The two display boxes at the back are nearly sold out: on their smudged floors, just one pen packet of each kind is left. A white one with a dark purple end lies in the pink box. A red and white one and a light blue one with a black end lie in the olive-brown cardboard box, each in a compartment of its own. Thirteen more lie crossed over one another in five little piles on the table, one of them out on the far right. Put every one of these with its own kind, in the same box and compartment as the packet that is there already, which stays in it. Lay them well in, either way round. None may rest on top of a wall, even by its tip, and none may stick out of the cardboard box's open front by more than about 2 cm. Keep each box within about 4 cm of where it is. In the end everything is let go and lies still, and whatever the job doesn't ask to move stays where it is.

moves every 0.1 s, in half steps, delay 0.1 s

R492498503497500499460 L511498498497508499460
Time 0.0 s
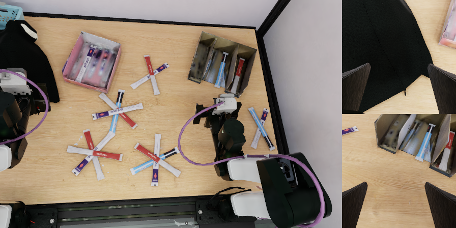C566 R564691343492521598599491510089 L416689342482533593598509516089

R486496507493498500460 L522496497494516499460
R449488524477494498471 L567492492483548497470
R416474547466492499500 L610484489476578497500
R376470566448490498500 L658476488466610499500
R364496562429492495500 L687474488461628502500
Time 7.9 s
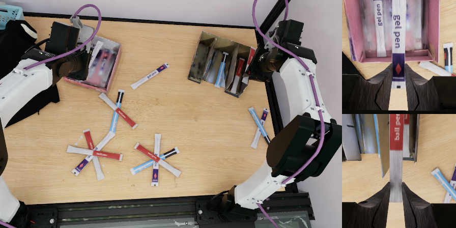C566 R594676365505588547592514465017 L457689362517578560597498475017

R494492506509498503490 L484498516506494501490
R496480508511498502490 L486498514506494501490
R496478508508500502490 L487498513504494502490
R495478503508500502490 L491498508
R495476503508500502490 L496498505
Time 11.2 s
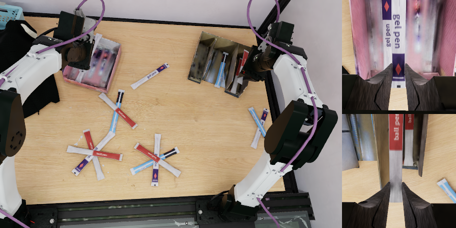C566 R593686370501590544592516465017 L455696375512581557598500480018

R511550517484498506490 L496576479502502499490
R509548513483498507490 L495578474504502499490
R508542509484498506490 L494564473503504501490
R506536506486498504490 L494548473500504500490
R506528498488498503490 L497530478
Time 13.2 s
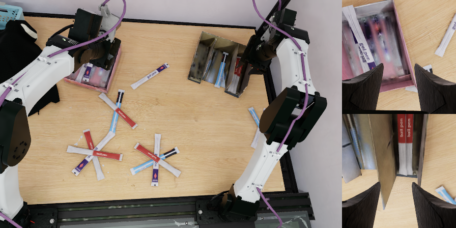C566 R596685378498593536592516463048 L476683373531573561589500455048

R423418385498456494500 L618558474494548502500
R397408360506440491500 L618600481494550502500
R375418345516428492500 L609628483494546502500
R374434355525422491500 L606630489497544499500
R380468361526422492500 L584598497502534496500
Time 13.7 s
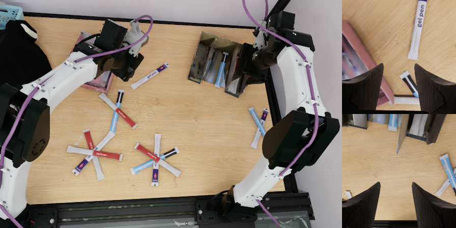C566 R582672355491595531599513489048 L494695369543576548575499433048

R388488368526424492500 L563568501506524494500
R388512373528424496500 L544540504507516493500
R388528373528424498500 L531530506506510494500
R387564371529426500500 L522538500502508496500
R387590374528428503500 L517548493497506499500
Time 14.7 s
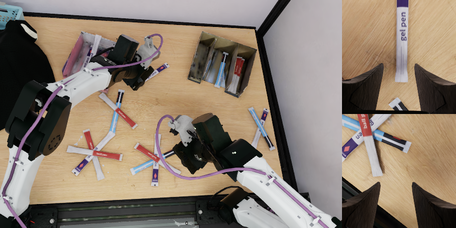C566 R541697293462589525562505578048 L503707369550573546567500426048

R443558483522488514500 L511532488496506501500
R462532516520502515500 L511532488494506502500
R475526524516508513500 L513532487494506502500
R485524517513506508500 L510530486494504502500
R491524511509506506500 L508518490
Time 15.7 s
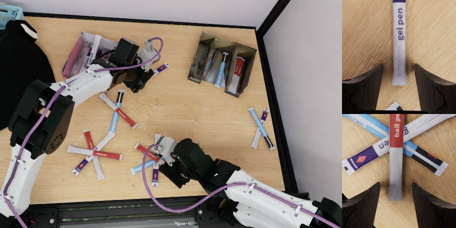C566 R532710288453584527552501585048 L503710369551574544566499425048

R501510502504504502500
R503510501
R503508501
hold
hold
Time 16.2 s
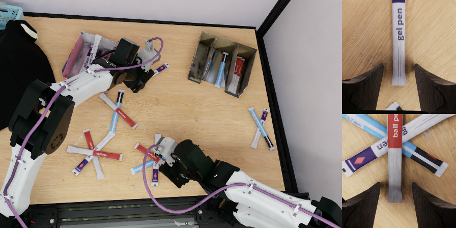C566 R532711289453583529554501584048 L503710368551574544566499424048

hold
R503502498
R502502496
R502502496
R502502496
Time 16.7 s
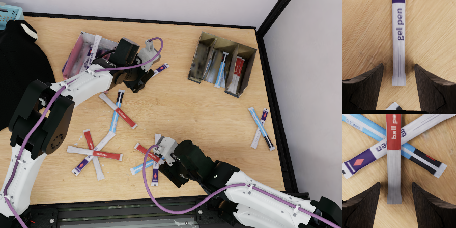C566 R532711289453583530554500584048 L503710368551574544566499424048

R502502496
R502502496
R502502496
R502502499500500500485 L499504498500500500485
R502504499500500500485 L500504500500500500485
R502504499500500500464 L499504498500500500464
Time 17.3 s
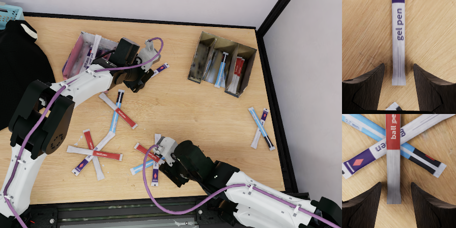C566 R532711289453583531554499584039 L503710368551574543565499424039

R502504499499498498474 L497504499500500500474
R502504499499498498483 L497504499501500502483
R502504499499498498492 L497504499499500503492
R502494499499498498492 L497490499499500503492
R502486499499498498493 L497478499499500503492
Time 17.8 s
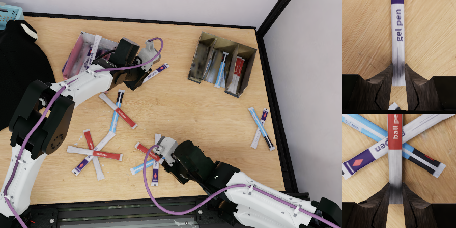C566 R532711289453582532555499584017 L504710368552574543565499424017

R507448507499502498490 L480436492499494503490
R513412516497506499490 L464392483499490503490
R532374551496520501490 L418350461498474504490
R547354581497532502490 L383308444499460503490
R577356605490544499490 L350292456506444501490
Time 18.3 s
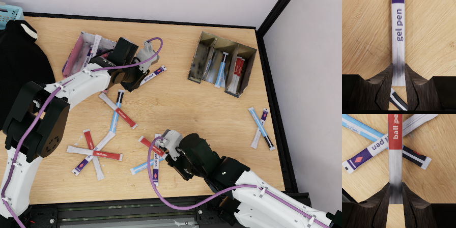C566 R535699294455582534561500579017 L499705362547579540567497426017

R593366606485548496490 L336298478509434499490
R599390609481550496490 L337362505506430501490
R597406609480550499490 L346428514498428504490
R595440610482550502490 L366500527492432506490
R594464612484552506490 L383534537491436504490
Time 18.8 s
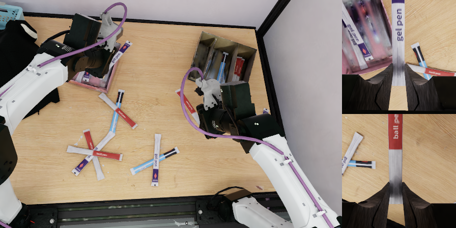C566 R552678317471585544586503552017 L475679360532577555587499450017

R593480618488554508490 L416540537497452502490
R592482624491558511490 L442546532498464501490
R593476632496560512490 L466534525506478501490
R595474639498564511490 L482518527512486499490
R600474638499566510490 L487502531515488497490
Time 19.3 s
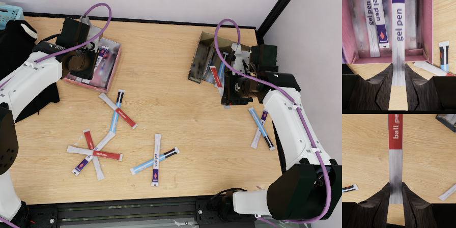C566 R573677342486590542599510512017 L461691362516584553596499474017

R605478635498568508490 L488494532515490497490
R598480617497564507490 L490486531515490497490
R589480601497560507490 L488482529513490498490
R563490566496546505490 L489478527513490498490
R543500536498532504490 L488478525512492499490
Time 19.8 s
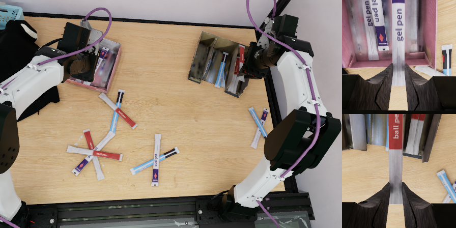C566 R590677367496590543596516476017 L461694363516583554597498475017

R525514512498520501490 L488478525512492499490
R518518505500512500490 L487478523512492499490
R518520505502508499490 L487478521510492501490
R517522508503506498490 L489482517507494500490
R518510512505506497490 L495484511504496499490
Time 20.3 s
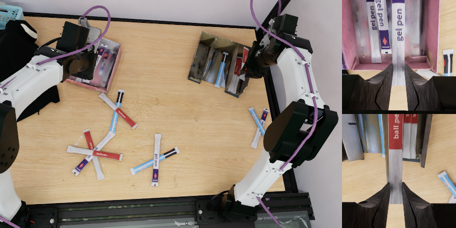C566 R591681368498592539593517467017 L460694365514581557597499477017

R520498515508506497490 L500486507
R521492517509506496490 L503486505
R520492515508504497490 L503486505
R519492514507504496490 L503486505
R518490512507504496490 L503486505
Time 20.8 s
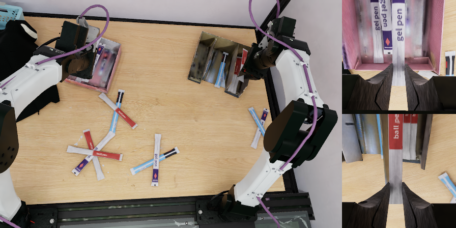C566 R592683368498592540593517466017 L459693365513581557598499479017

R515492512505504497490 L503488505
R511492509505504497490 L502490503
R507492507 L502494499
R504494507 L502496499
R501494504 L502496499
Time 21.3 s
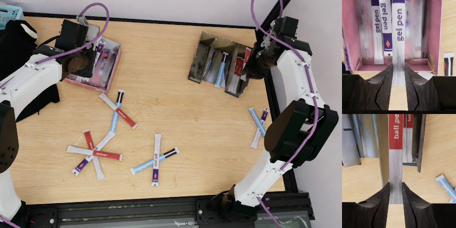C566 R594682369500591541592516465017 L459692366513580558598499479017

R499494503
R499494503
R499494503
R499494503
R499494503
R498496501
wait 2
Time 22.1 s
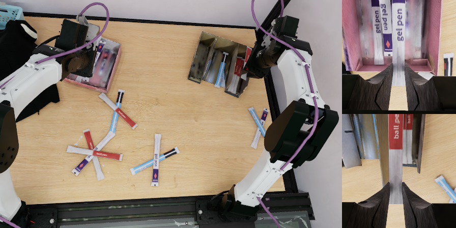C566 R594682370501591542592516464017 L459692366513580559598499479017

hold
R499514498497500502490 L502518506492500503490
R500528500492500503490 L506536516482502505490
R502546499491500504490 L509556525482502505490
R502564499487500506490 L508590523479502504490
R504574502486500507490 L498616494484502506490
R506578506486500507490 L496612483495502503490
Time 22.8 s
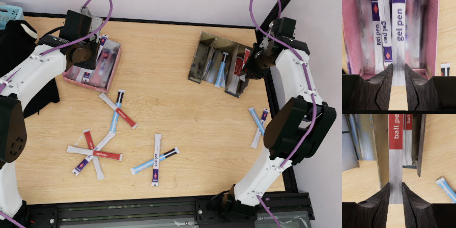C566 R594686371500592540592515464017 L461692373513581558598499479017

R506574513486500507490 L496592483507502500490
R507564522487500506490 L497582481513502498490
R504544524493498504490 L497558485513502498490
R501532516496498505490 L502528499517502496490
R498522501496498505490 L508496516521502496490
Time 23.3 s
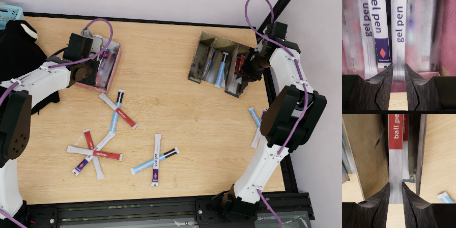C566 R596698374499594533591514462017 L459709368513581557598500479017

R499514498496498505490 L507494514517502496490
R497510499496498505514 L505500504509502499514
R496510498496498505507 L503504498504502499510
R496514493496498505506 L502506496504502499508
R492516488494498506500 L501508494
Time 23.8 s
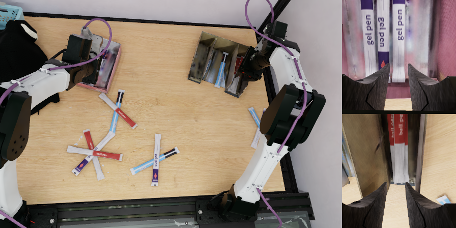C566 R597698376500594534591514461026 L460707370514577562598499478027

R492502488493498504500 L501498494
R495488489493498504500 L503484498
R495442489495498503525 L503448501503500501514
R496394491497498502525 L504420499501500502514
R510386464494484499517 L519398478498500501518
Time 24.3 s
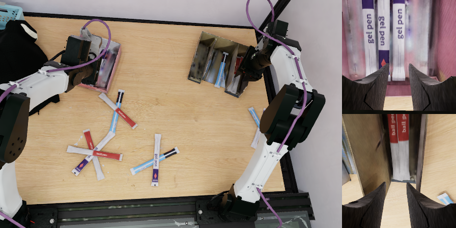C566 R596697375498595532591515461031 L460707370515576564598499478030

R520402433491472497500 L534384461498498501509
R541454374478448493500 L559386415497494502506
R556472335476430490500 L584396377494492502500
R566498314483412485500 L595432350492488503500
R570522313489402483500 L589472335488484503500
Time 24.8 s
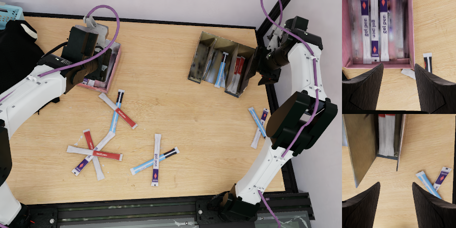C566 R605686362495597524597511479049 L471680360517571568597499477048

R565558331495400482500 L576516333484478506500
R565584360502400482500 L571538340484476508500
R549572414509418484500 L567542345487472509500
R537546458513438487500 L568532346489472509500
R524510501517458486500 L566536350494470509500
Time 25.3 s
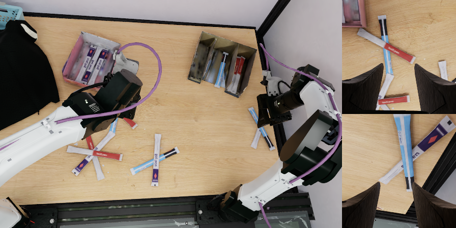C566 R616700329490599509597508525049 L494677328517573566598497478048

R512490514517472489500 L562546355497470509500
R503482508512484492500 L562580360499468510500
R498482501508490494500 L564614366501468512500
R495484496505492497500 L561644380500468514500
R494484494503494498500 L556650390502470513500
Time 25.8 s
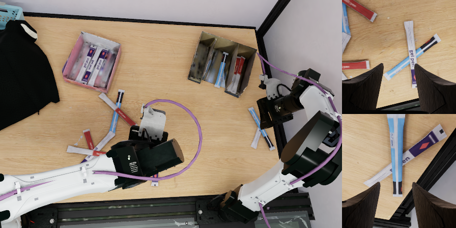C566 R619702331492599514593502537049 L513687297514575565599496484048

R494486494 L535614431506472508500
R495492496 L518580466509476506500
R494500494 L497550499511480505500
R494504494 L492538513512484507500
R494504494 L490536514510490508500
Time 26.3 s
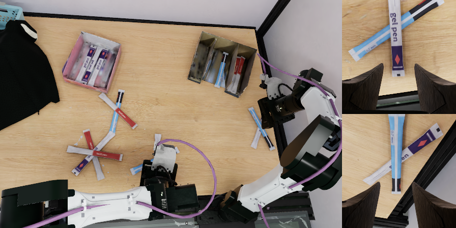C566 R619699330493598517592500539049 L521705282507576564600498492048

R495504496 L489540512509492511500
R495504496 L485540510509494513500
R496502498 L481540508507496514500
R496502498 L478536507506496516500
L477532508506496516500
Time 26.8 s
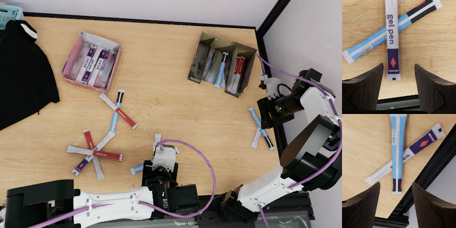C566 R619700330493598516592500539049 L523706283508575566600494495048

L473532506507496517500
L473532506507496517500
L473532506507496517500
L474530505505498518500
L478518503504498514500
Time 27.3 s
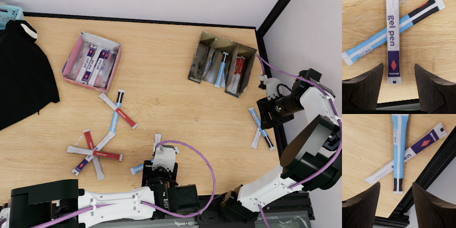C566 R618700330493599515592501539049 L522708284506574567600496496048

L485504503503500508500
L490502499
L492502498
L494502499
L494502499
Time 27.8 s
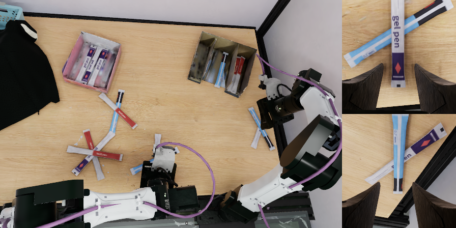C566 R618700330493599515592501539049 L521710284503573569600500497048

L496502498
L496502498
L496502498
L496502498
L496502498
L496502498
L496502498
L496502498
R501514504 L496502498498500501485
R502526506 L496502498500500500485
R502542511502502499500 L496502498500500500464
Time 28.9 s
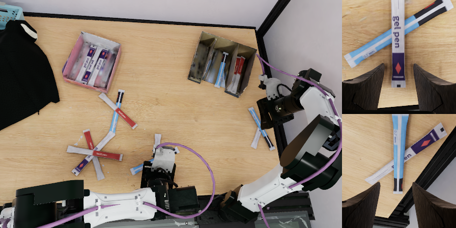C566 R618700330493599515592501539049 L521710284503572569600500497044

R503554515 L496504498498500501474
R503556515 L496504498498500501483
R506554516 L496502498497500502492
R507542514506502498500 L492494503497500502492
R509534513506502498500 L487484509497502502492
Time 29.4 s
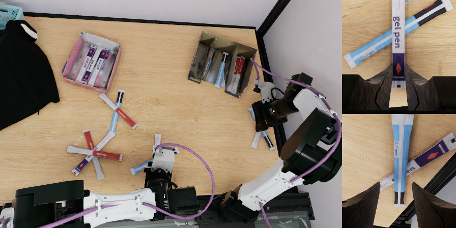C566 R618709330492599513592502539049 L521710284503572570600499497017

R508520512506502498500 L468446538
R507514510506502498500 L450410569496504501490
R504508507 L437370607495506496490
R503508505 L441340631499508488490
R504506502 L443340637501514487490
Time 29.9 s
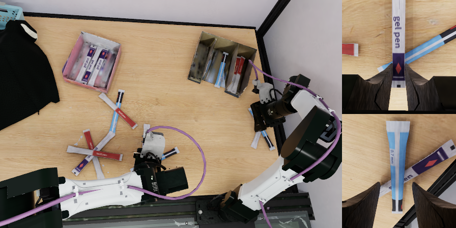C566 R618711331492599515592501538049 L508702294497575566600506497017

R502506503 L440360637501518490490
R502504503 L440404634500522493490
R502502503 L445430638501522490490
R502502503 L454442644503524486490
R504502502 L463444653509524482490
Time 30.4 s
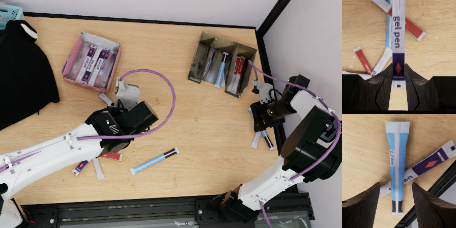C566 R618712331493599515592501538049 L488688318496580560599509494017

R504502502 L468440661513524479490
R502502503 L472440670516524477490
R501502504 L469448677517524479490
R501502504 L465456678517524482490
R502502503 L469466665518524483490
